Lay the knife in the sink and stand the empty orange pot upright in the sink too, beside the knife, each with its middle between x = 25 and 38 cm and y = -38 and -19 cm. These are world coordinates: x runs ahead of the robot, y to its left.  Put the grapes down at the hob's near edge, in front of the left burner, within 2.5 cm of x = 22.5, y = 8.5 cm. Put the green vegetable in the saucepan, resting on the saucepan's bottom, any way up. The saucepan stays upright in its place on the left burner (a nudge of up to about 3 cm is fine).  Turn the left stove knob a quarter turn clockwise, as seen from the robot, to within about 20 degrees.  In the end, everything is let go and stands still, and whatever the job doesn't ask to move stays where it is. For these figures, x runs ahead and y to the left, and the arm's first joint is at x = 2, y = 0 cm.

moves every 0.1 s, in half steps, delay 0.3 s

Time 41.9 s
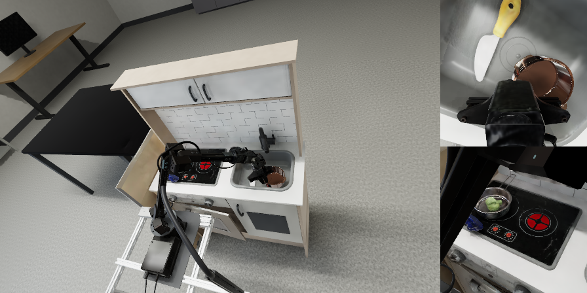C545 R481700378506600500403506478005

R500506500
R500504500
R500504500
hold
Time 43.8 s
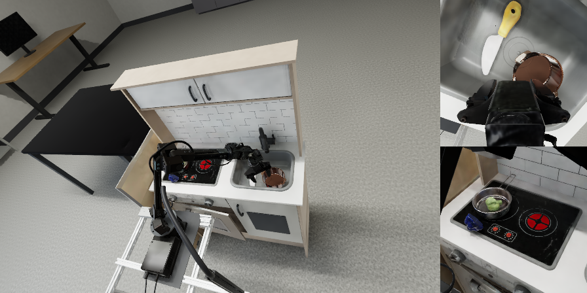C545 R479690378506600502403506475053

R431466501496460507500
R430468498495462509500
R432474497496460505500
R436480498498460501500
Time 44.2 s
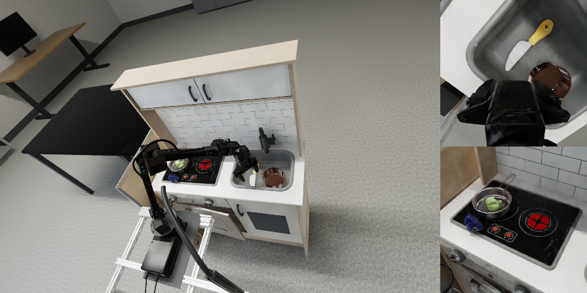C545 R466682377501600499415501447055

R435488496498460501500
R437490494499460502500
R435494494498460499500
R437494494499460498500
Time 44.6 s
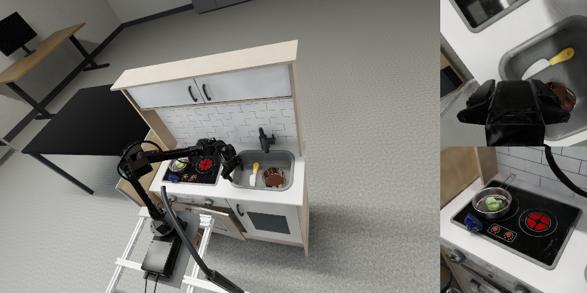C545 R454678376499600497433497426055

R437494494500458500500
R437494494500458500500
R439494495499460498500
R437494494499460498500
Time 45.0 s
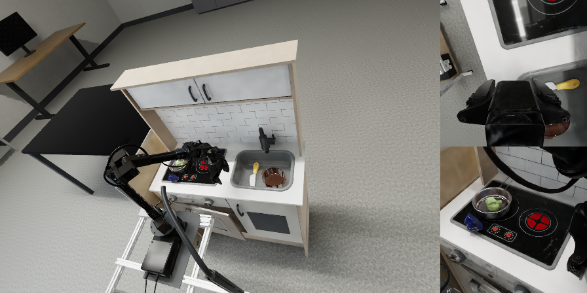C545 R443677375499600497453497412055

R438496492501458498500
R440496493501458498500
R440498493498458499500
R440498493498458499500
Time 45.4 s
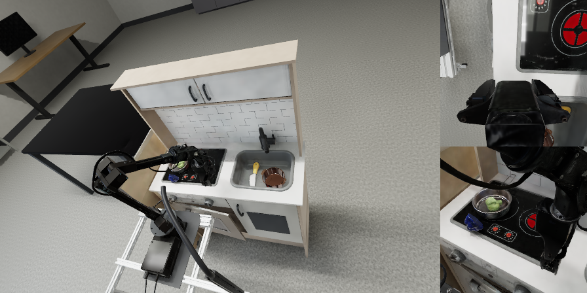C545 R430676373499600497482497402055

R438500492499458498500
R440502493499456498500
R440504493497456495500
R442504493498458493500
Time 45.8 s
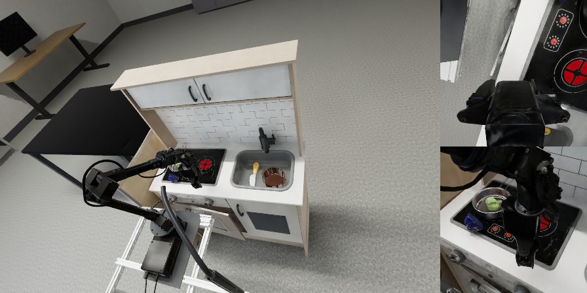C545 R419676373500600498509498400055

R441506495500458494500
R444506498500458492500
R445510497500458492500
R443512496500458492500
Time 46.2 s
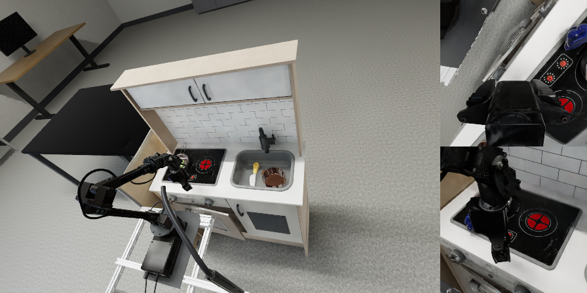C545 R408676372504600498539497408055

R443512496500458492500
R444510498500458492500
R446512499498458491500
R446514499498458491500
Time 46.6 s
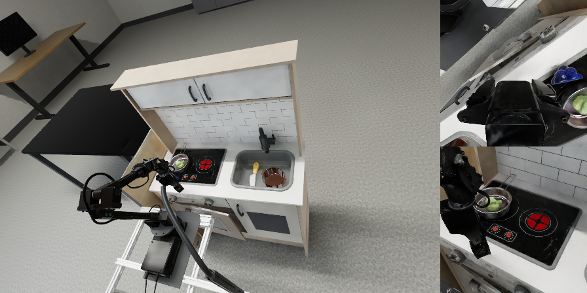C545 R397678373509600501563495422055

R446518499500458492500
R450520500501458490500
R456526500496464484500
R460532501495468480500
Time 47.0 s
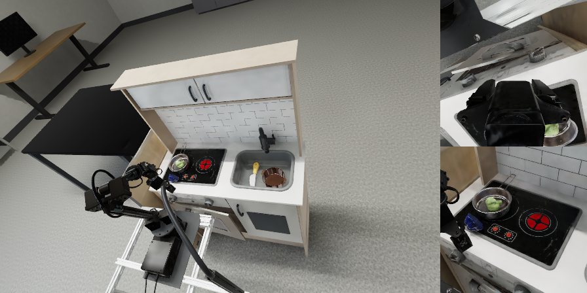C545 R387680373512599506581493442055

R463542506493474473500
R467550507491480466500
R471556506490482462500
R478558504490482462500
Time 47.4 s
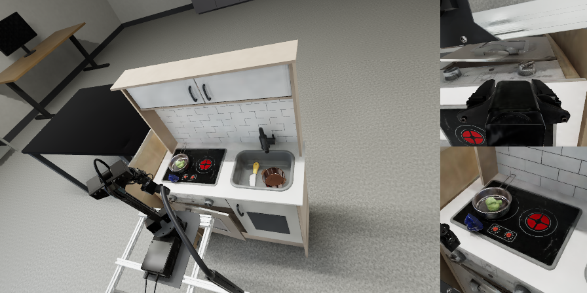C545 R379687374524597506590480460055

R489540501493488475500
R498532501497492482500
R503532505499496483500
R501526502498496487500
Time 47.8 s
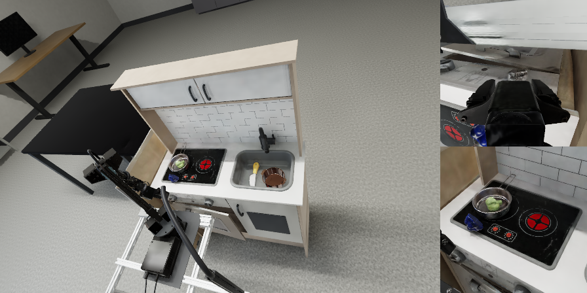C545 R374697375544590503587459472055

R503522503498496491500
R505520506502498494500
R505520506502498494500
R503516503
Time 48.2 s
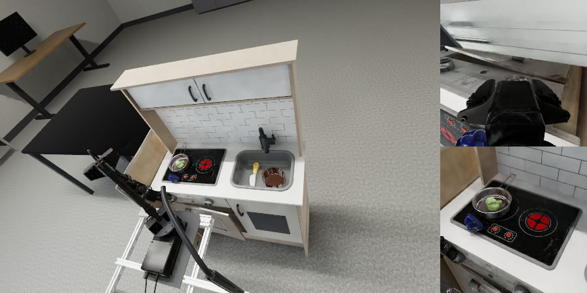C545 R376702375551586502583452473055

R503512503501500496500
R505512504
R505514504501498496500
R505514504
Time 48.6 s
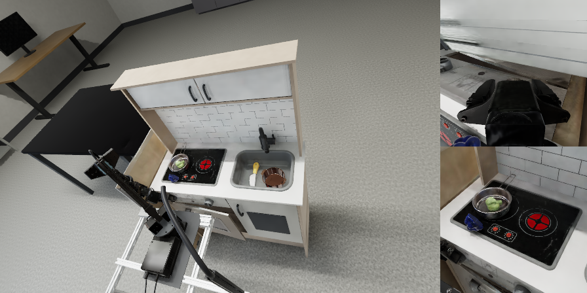C545 R377705376553585502582449473055

R505510504501500496500
R503504503
R501502504
hold
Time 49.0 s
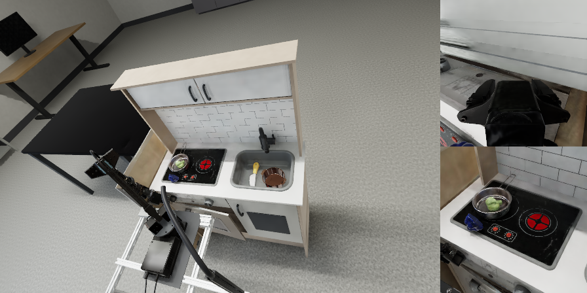C545 R377708376555584502581448474055

hold
R501498504
hold
hold
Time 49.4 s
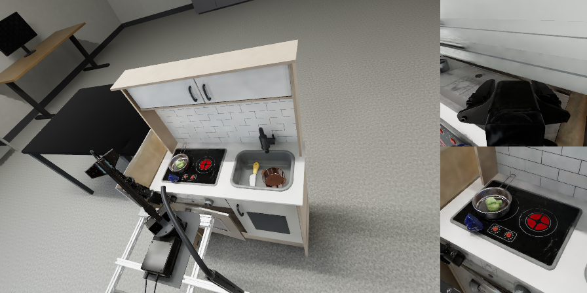C545 R377708376555584502581447474055

hold
hold
R500500500500500500460
R498500499500500500460
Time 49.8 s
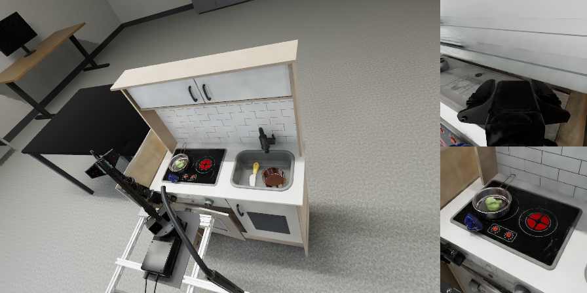C545 R377708376555584502581448474055

R500500500500500500460
R496502501501498502462
R496500501501498502462
R498500501499498502462
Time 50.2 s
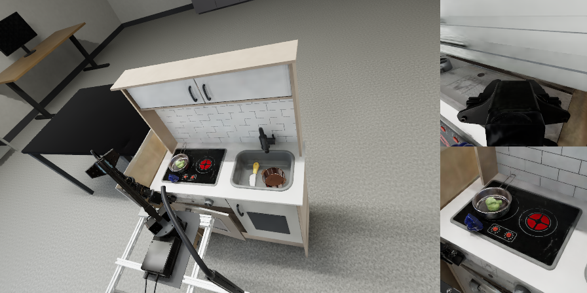C545 R378708376556583502580446473038

R500500500502500515490
R499496498504500528490
R499498496505500533490
R499498496505502533490
R501500496505502533490
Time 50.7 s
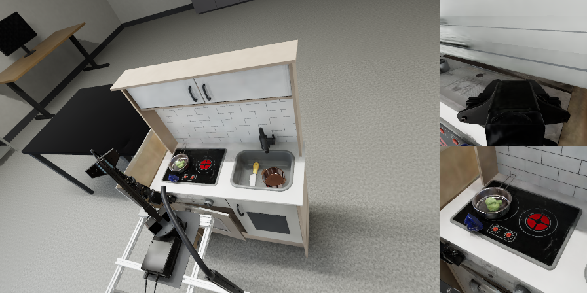C545 R378708376548587504584454472038

R501500496505502533490
R501500496505502533490
R501498496505500533490
R501498496508500531490
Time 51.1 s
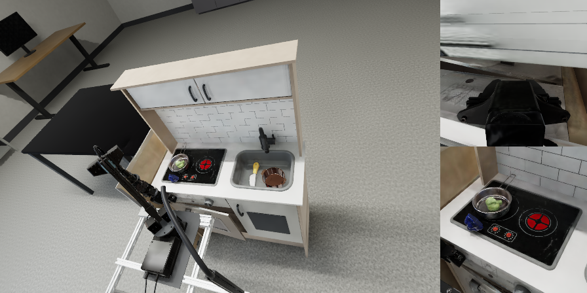C545 R378709376526596507593477470038

R501500496508500531490
R502502494507500533490
R502502494508502536490
R502500494509502534490
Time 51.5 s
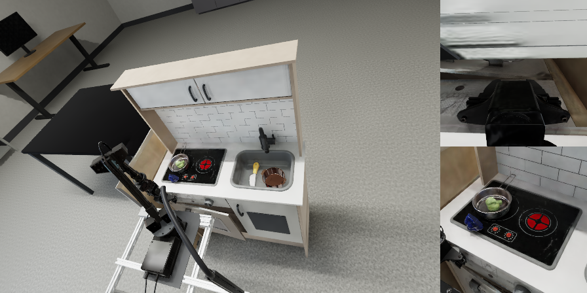C545 R377709376506599512595498469038

R502502494508500529490
R502502494508500529490
R502500494508502531490
R502500494510502532490
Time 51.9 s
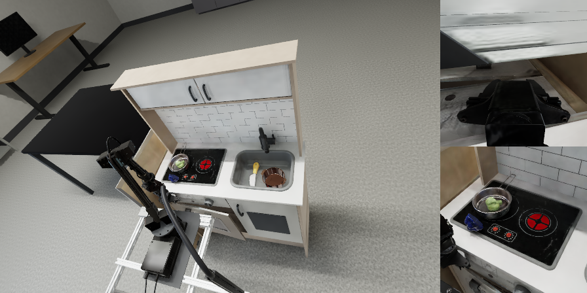C545 R377709376478596520592527470038

R502500494510502530490
R501500496508502529490
R501500498508502529490
R501500498510504530490
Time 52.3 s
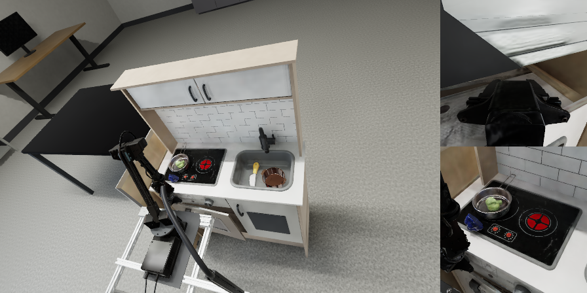C545 R376710376457586527582550473038

R502500501512504531490
R502500499512504531490
R502500501512504531490
R501502498505504518490
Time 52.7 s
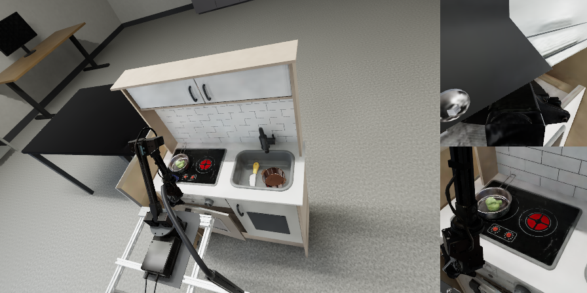C545 R376710377439572534569569476038

hold
hold
hold
R501500498501500498518
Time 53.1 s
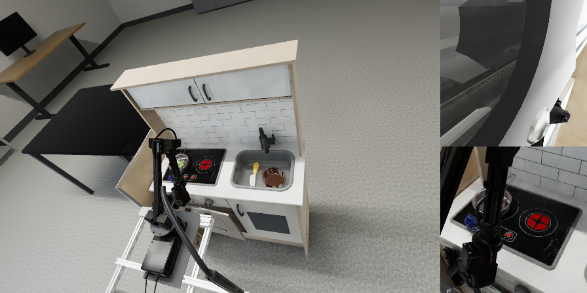C545 R375710377431561539558579479038

R501500498501498498518
R501500498501498498516
hold
hold
hold
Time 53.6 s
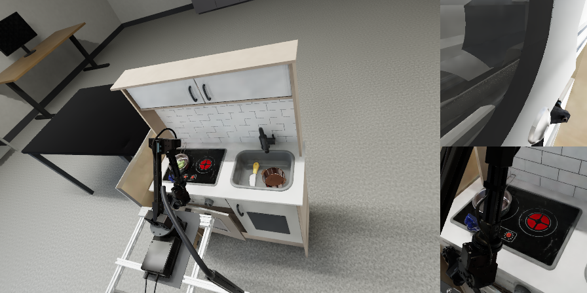C545 R375710377431560539558579480055

hold
R510488493497498495500
R521474485493498488500
R530458484493500481500
R530450484492500479500
R522442488491498472500
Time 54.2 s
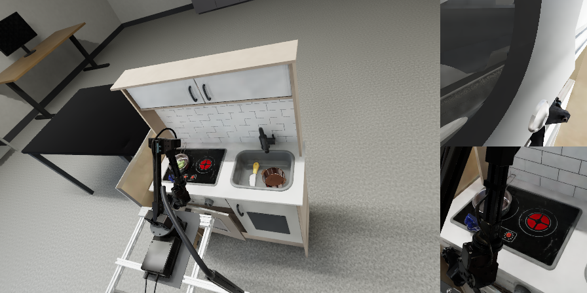C545 R377708375433564536562576480055

R516438494495496467500
R506436502499494468500
R498436506498494470500
R493436510498494472500
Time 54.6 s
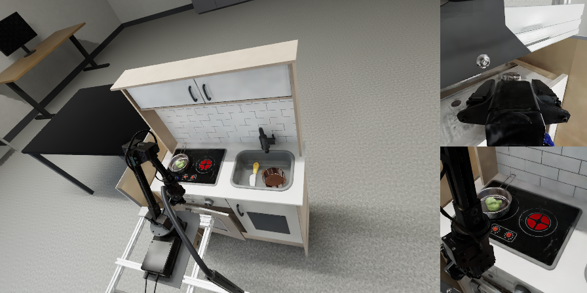C545 R383697372445578529574562473055

R491434516501492473500
R489442518502492478500
R485452515501494484500
R491472508502496492500
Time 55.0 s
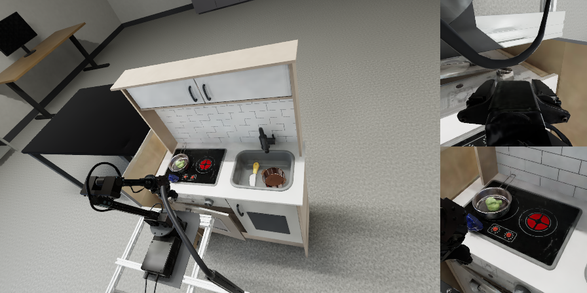C545 R382685372461589522585544470055

R495488503
hold
hold
hold
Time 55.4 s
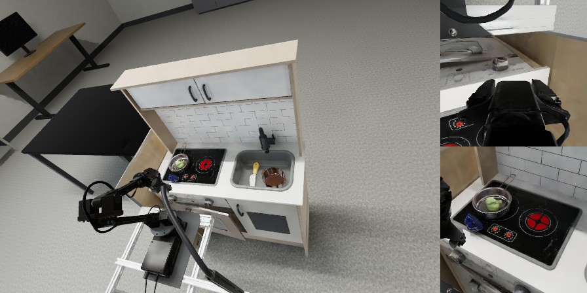C545 R381679374467592522588538472055

hold
hold
hold
hold
hold
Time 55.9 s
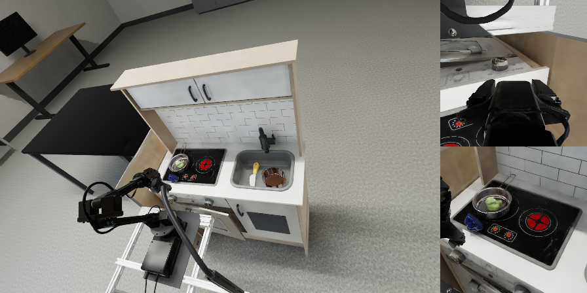C545 R381679374467592522588539472055

hold
hold
hold
hold
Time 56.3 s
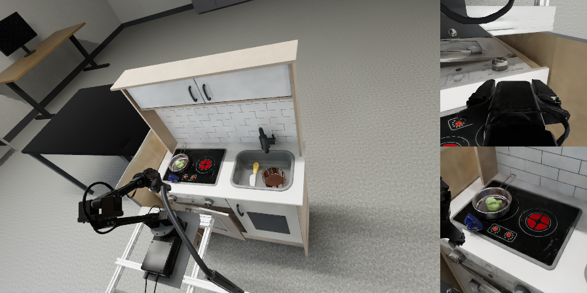C545 R381679374467592522588539473055

hold
hold
hold
hold
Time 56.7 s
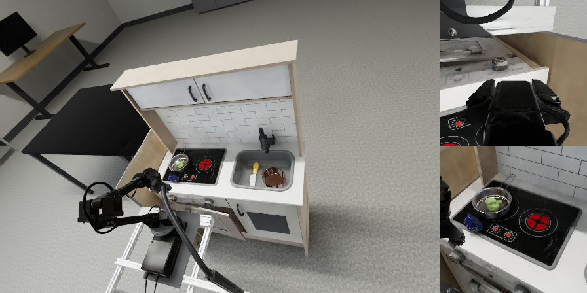C545 R381679374467592522588539473055

done
